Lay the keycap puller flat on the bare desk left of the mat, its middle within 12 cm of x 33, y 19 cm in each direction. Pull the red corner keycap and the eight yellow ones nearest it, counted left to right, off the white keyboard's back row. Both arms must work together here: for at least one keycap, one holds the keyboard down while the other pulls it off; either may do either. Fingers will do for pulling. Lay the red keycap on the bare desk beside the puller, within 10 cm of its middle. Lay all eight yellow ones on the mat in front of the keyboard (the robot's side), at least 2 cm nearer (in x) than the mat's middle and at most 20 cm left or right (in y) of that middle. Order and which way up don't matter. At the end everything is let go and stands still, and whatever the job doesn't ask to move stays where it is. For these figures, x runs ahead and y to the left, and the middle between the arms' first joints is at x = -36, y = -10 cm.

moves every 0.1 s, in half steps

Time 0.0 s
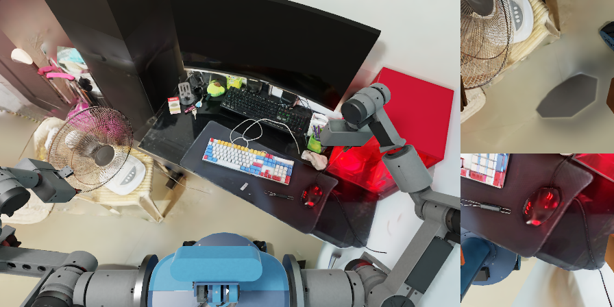C563 R592699361501600502600499500068 L375700329500596529574519435068

R491534505498524490500
R481566509497548481500
R475580509496552479492
R473580508498552480492
R468584504501552478492
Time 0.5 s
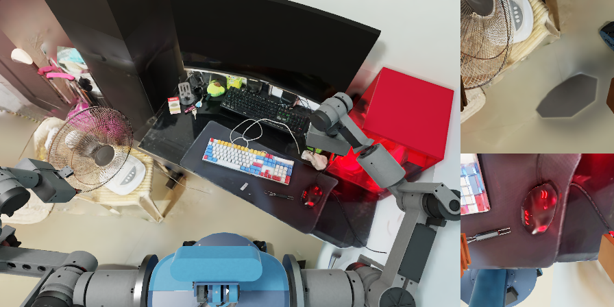C563 R588717363518598496587482455060 L375700329500596529574519435068

R467584501501552478494
R463586495505552478493
R459588489508552477494
R456590486512550477493
R453590482515548476494
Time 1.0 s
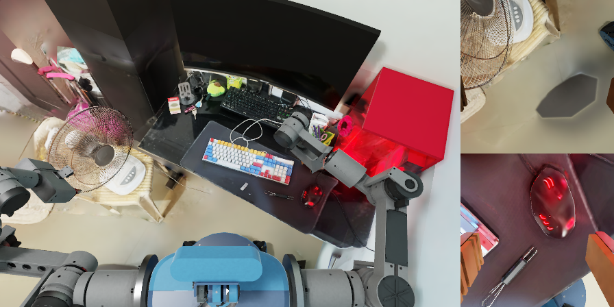C563 R580740361535593490547473416049 L375700329500596529574519435068

R448590473518548479493
R446586468519548480494
R440588461521546481492
R436588455525546482493
R433584449529546484492
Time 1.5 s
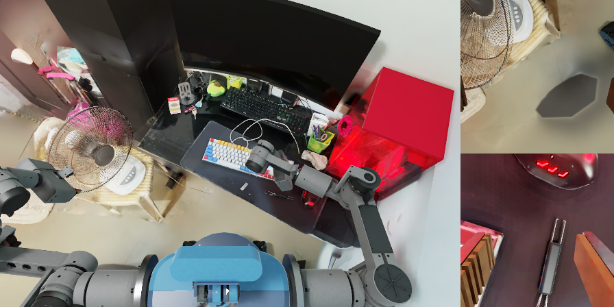C563 R566763352547588489496490401037 L375700329500596529574519435068

R430582446528544486494
R455548468516522494500
R481512488
R494498499
R494498499
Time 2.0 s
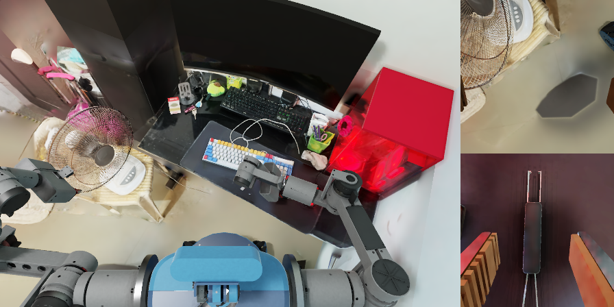C563 R559772346550586491481500402034 L375700329500596529574519435068

R494500499
R494500499
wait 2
R497514503500504500500
R492528508500510500500
R494540504500506500500
R497544501
R498536499
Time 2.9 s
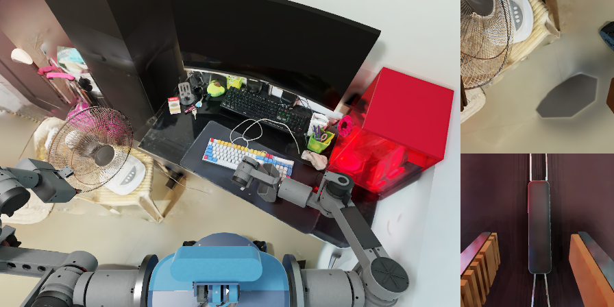C563 R558780348549586489477501403034 L375700329500596529574519435068

R498526499
R498512499498500499473
R499504497498500499473
R498500499500500500493
R500500500500500500495
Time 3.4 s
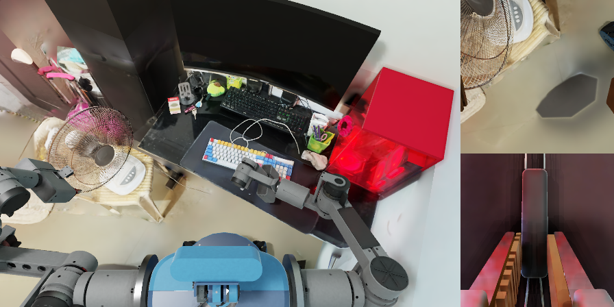C563 R558782348550586489477500403012 L375700329500596529574519435068

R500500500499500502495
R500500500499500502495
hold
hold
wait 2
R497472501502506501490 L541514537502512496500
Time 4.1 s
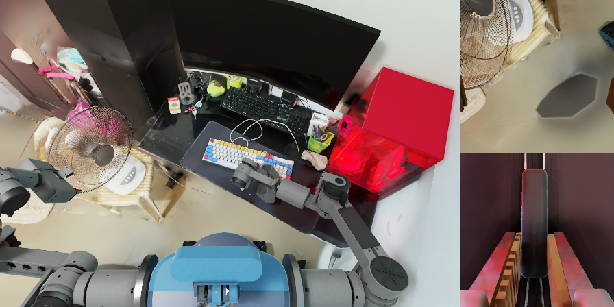C563 R558781348549586488476500403012 L377701330502596529573519434068

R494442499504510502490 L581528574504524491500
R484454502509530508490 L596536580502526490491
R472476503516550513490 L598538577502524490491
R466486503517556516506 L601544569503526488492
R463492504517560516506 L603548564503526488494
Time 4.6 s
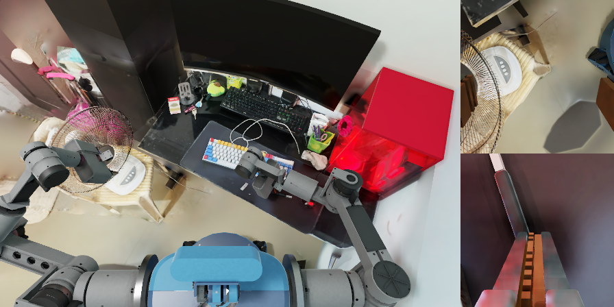C563 R551773348534592483440507420001 L403711350518594530557515419058

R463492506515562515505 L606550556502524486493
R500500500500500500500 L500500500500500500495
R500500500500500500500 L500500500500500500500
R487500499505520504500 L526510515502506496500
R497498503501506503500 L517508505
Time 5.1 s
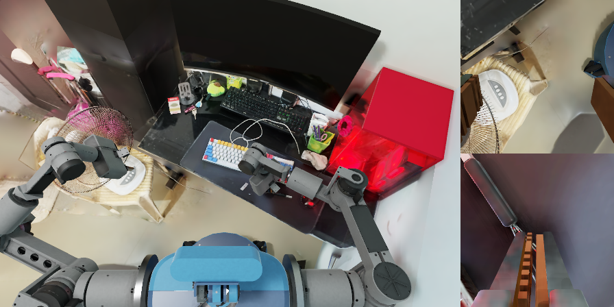C563 R548773348527595482426508433002 L411715355524593529552513415053

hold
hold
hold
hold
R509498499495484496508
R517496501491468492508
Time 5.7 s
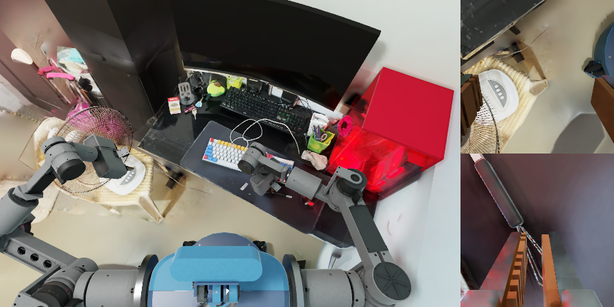C563 R549772349530594482433507426008 L411715355524593529552513416053

R517498501489464491510
R518498499489464491508
R518496499489466489510
R519498502489464489508
R517498501489464491509
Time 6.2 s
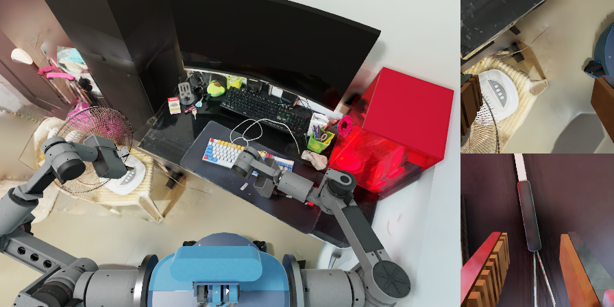C563 R555772349544588485463503407027 L411715355524593529552513416053

R520498500489464491508
R511498500493480495500
hold
hold
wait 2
R501516498
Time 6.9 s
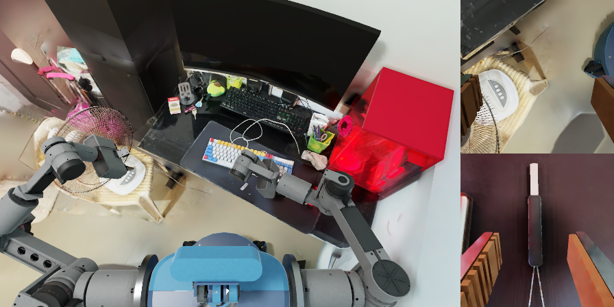C563 R557772349549586487474500403032 L411715355524593529552513416053

R503532499500498500500
R501540498
R500546500
R500536500
R499526497
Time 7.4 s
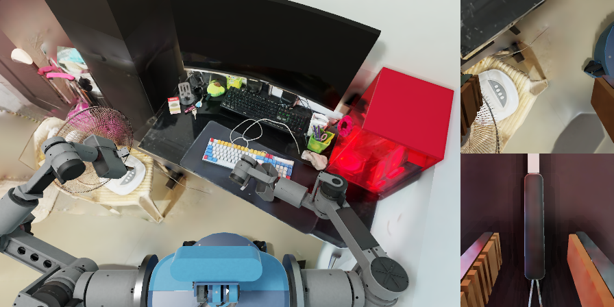C563 R557781349549586487475500403032 L411715355524593529552513416053

R500512500500500500468
R500504500500500500468
R500500500500500500492
R500500500500500500492
R500500500500500500492
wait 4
R500476500 L493518541519486512475
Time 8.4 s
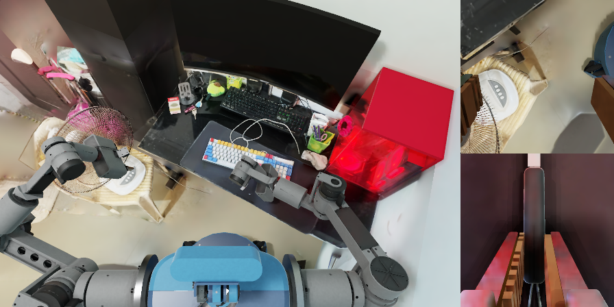C563 R557782349549586487475500403009 L411715357522592533554516418045

R500452500 L486534583538474527475
R488450502508520506492 L494536591547476533491
R477458503515540511492 L502534588549480534500
R470472504518552514492 L520530580551492533500
R465486505519560517492 L537526572551502533500
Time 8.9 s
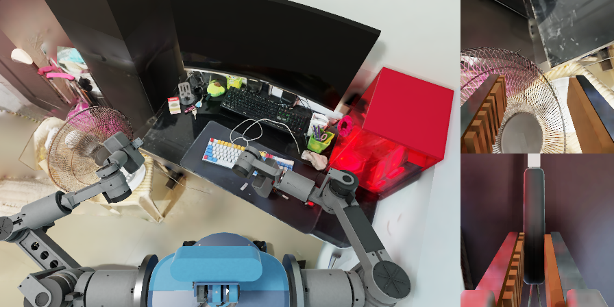C563 R551772349537591484445507417009 L411723380488569571555564447029

R463490506516562518492 L561524556553512529500
R462488508514564517492 L582526542551522528500
R462486508511564515492 L599530523546530524500
R460486507508564517492 L612532509541536520500
R457486508506566516492 L615534491534540517500
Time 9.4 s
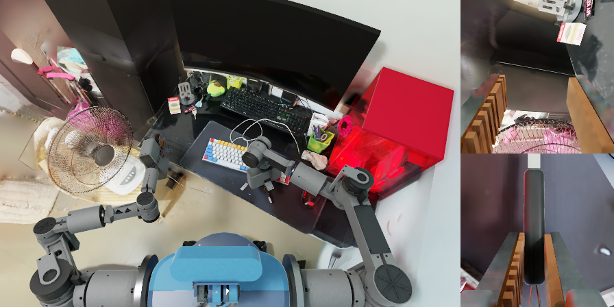C563 R540769350511597480406503465009 L435730388499529596528592472029

R459484511503566514492 L616536478530542517500
R459486511498564514492 L611540469524540515500
R459486511498566514492 L608542461519540512500
R460486513494566513492 L603542453518540510500
R461486516492564514492 L599542447516540509500
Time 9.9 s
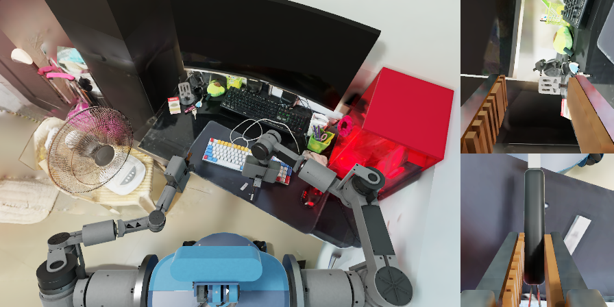C563 R529766353485597479404491528009 L464740378533511594508599486029

R459486515490564513492 L597544441512538512500
R461486516487564514492 L593544435511538511500
R462486518485564515492 L591544430509538508500
R463486519483564514492 L585544428509538510500
R465486522478562515492 L585544428509538510500
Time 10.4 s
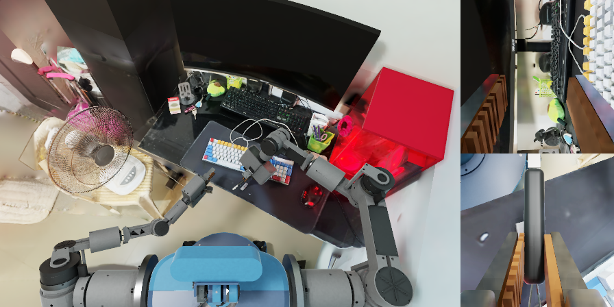C563 R518762358461590483441489580009 L488752361563507577496600495029

R466484523478560517492 L585546428509536510500
R468484523476562516492 L549526458506520507500
R468484523476560516492 L511506489
R483490514487532510492
R498498504497506503492
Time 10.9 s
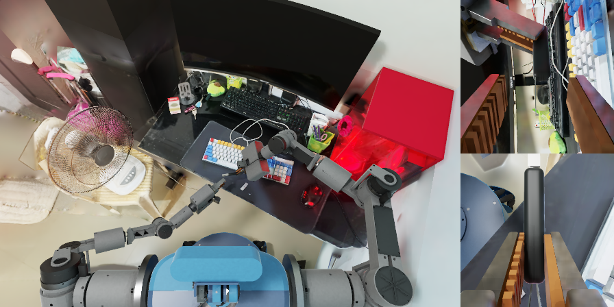C563 R511758363444582490482500598009 L497756353572507569492600498029

hold
hold
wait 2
L516502513
L531506529
L537504531
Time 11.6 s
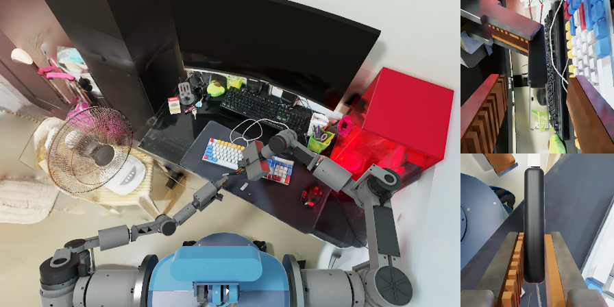C563 R512758364444582490482500598009 L500758357572507569491600498029

L535504530
L527502523
L522500516
L511500509498500499478
L504500502498500499478
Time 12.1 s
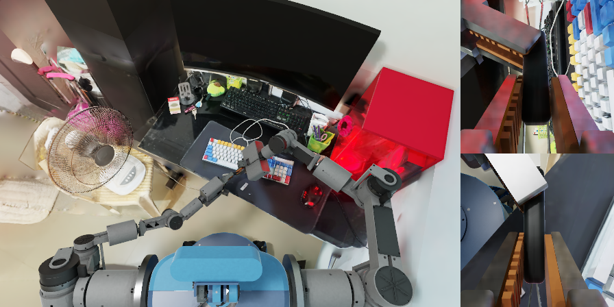C563 R512758364444582490482500598009 L506758362572508569492600498013

L500500500500500500494
L500500500500500500495
L500500500500500500495
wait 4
R500500500500500500517
R500500500500500500517
R498500499500500500506
hold
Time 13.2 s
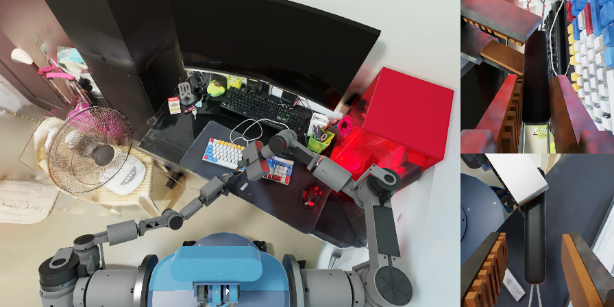C563 R512758364444582490482500598026 L506758362572508569492600497012

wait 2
R516474509 L467494497
R532448516 L435486494499498497490
R535456541498516506500 L418494515488488488490
R529476558494532513500 L414504533477482477490
R520498565491538516500 L423510543472478473490
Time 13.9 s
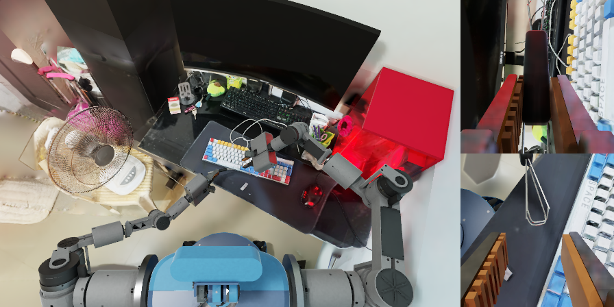C563 R518750373438578496496502600026 L488758366566508575505599485012

R513514566491540516500 L431514549471474472490
R508520567491542516500 L437514551470474468490
R510518567490540518500 L437516551470474468490
R510520567490540518500 L434516552470474470490
R508520567490542518500 L435514550468474469490
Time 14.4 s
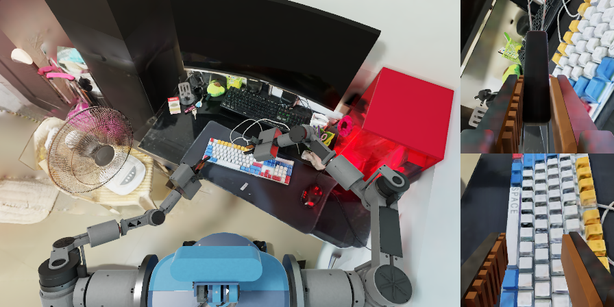C563 R521755391428568516533513593026 L471761379549514586540584463012

R508520567490542518500 L435514550468474469490
R510520567491540516500 L435516550470474470490
R507526544493526510500 L435514550470474470490
R503532523495514507500 L435514550470474468490
R501530509498506504500 L435514550470474468490
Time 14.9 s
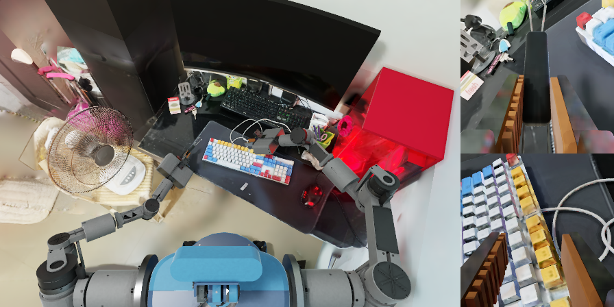C563 R523761403427562530554524581026 L454765392534528590571555456012

R497524501 L436516549468474469490
R498514499 L436516549468474469490
R498504499 L437514549468474467490
L437514549470474468490
L436514549470476470490
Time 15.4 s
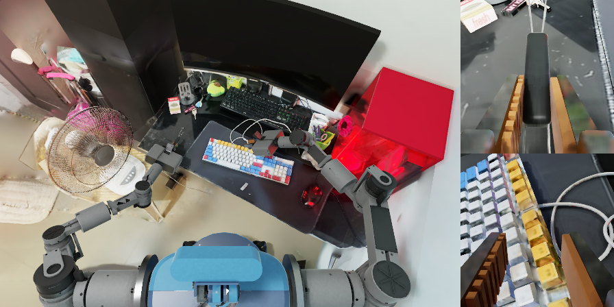C563 R523764403427561531554524581026 L437770405524546586592518465012

L437524549472478473490
L440532548476478475490
L458544537486488483490
L473550528494496493490
L487542514
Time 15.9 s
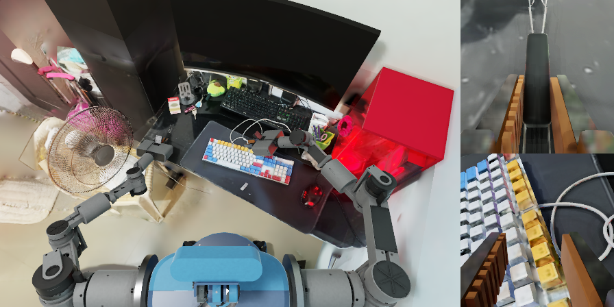C563 R523764403427561531554524581026 L424780416520555581597500476012

L498528504
L502514501500502500516
L502504501500500500516
L500500500500500500506
hold
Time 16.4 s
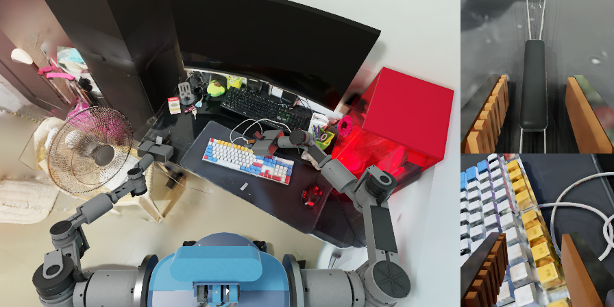C563 R523764403427561531554524581026 L424782416521555581597499475028

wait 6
R500508500 L500468500
R499518497 L501436498
R497522497 L531436489497508501500
R496520498498498499500 L558448477497518503500
R496518498 L589470464495526502491
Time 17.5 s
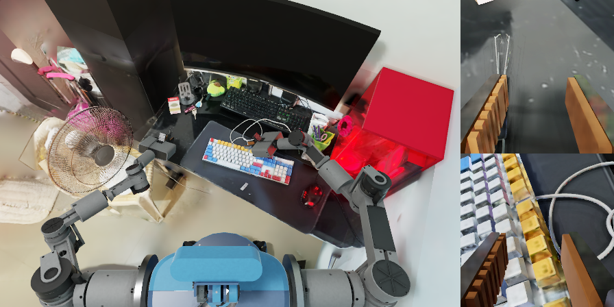C563 R522768403427562530554524581026 L433770412528557577594501466025

R496518498 L603492457492530503491
R500518500 L614500453490534502490
R499518497 L611498454490534502492
R499516497 L614496453490532502493
R500512500 L612498452490532502494
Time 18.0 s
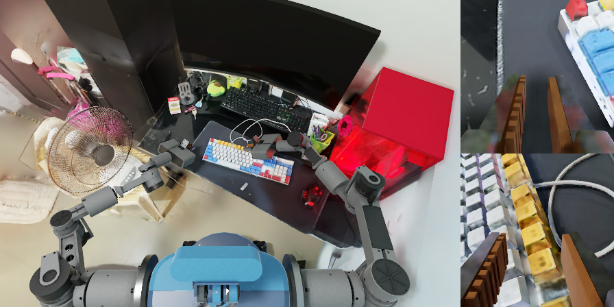C563 R522772403427562530553524581026 L463770400547564561578501438009

R500506500 L603504457492530503500
L590512462493526501500
L548520479496514500500
L513526495
L502518501
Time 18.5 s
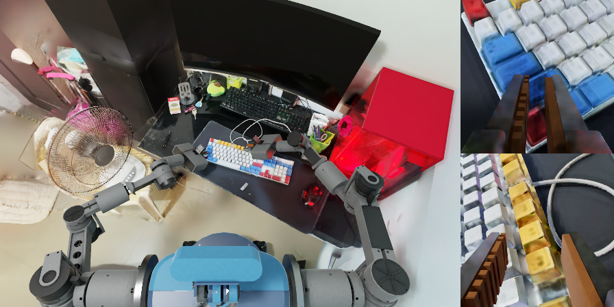C563 R522773403427562530553524581026 L477774394554567551568499427007

L503506499
hold
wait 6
L500506500
L500508500
L500504500
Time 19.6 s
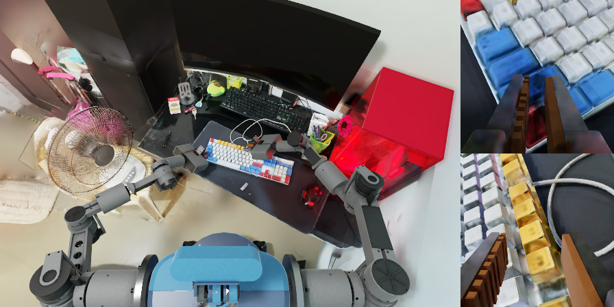C563 R522773403427562530553524581026 L477775394555567550568499427007

L500504500
hold
L500504500
hold
L500502500
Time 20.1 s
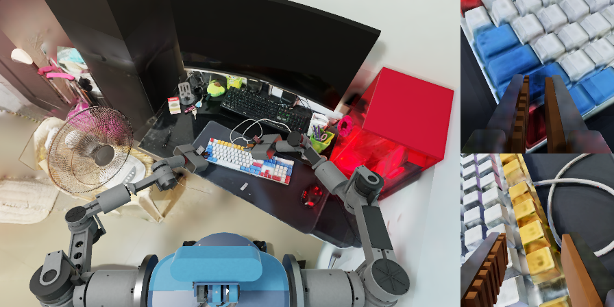C563 R522773403427562530553524581026 L477776394555567550568499427007

L500504500
L500504500
hold
hold
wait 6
R500502500
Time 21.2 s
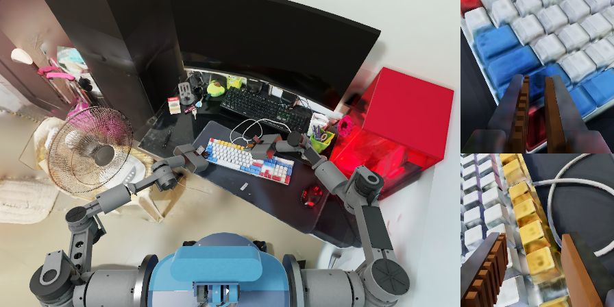C563 R522773403427562530553524581026 L477776394555567551568500427007

R500504500
R500504500
R500504500
R500504500
R498504499
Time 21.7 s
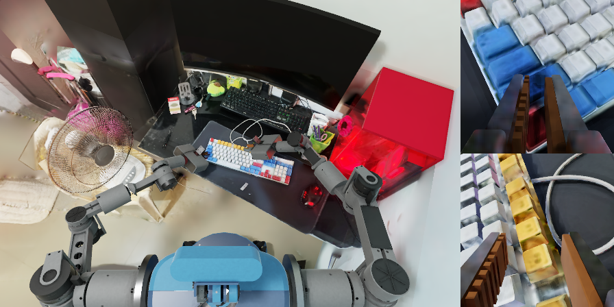C563 R522774403427562530553524581026 L477776394555567551568500427007

R500506500
R500506500
R500504500
R500504500
R500506500
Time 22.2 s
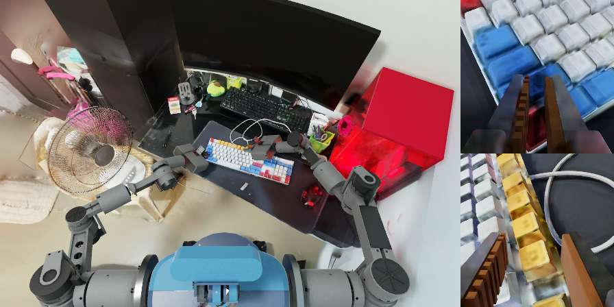C563 R522775403427562530553524581026 L477776394555567551568500427007

R498504499
R498504499
R500500500
R500500500
hold
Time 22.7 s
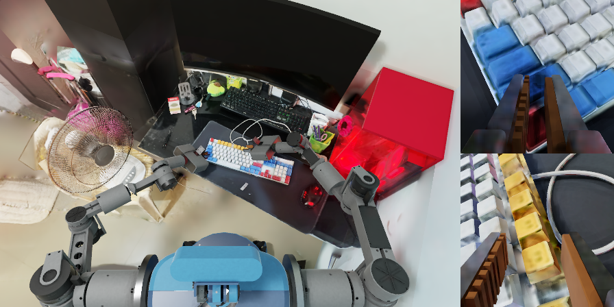C563 R522775403427562530553524581026 L477776394555567551568500427007

hold
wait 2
R500500500500500500482
R500500500500500500482
R500502500500500500492
R500500500500500500492
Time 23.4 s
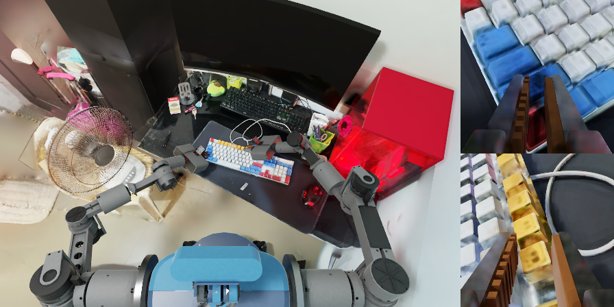C563 R522775403427561530554525581016 L477776394555567551568500427007

R500500500500500500492
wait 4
R500488500
R498474499
R503464473498490495490
R509462447498480490490
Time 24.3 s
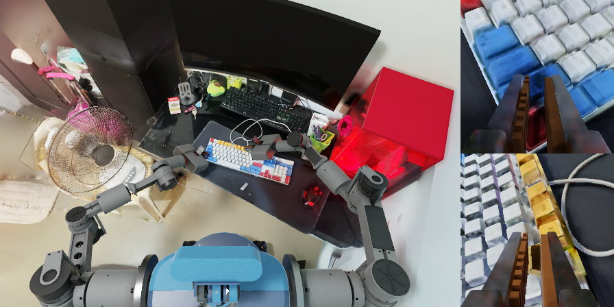C563 R522770398427564525550524584004 L477776394555567551568500427007

R516482411496468485500
R521502385493460482500
R520514387493462482505
R500500500500500500506
R500500500500500500505
